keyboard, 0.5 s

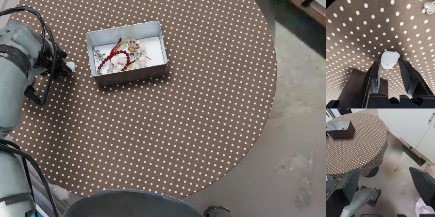R 288 526 7, -23 56 80, 97 10 21, 82. L -207 706 268, 13 99 10, -67 1 74, 29. Camera 718, 0 97 25, 100 0 0

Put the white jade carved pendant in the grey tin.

L> d5 r79 i2 q6 l1 x29
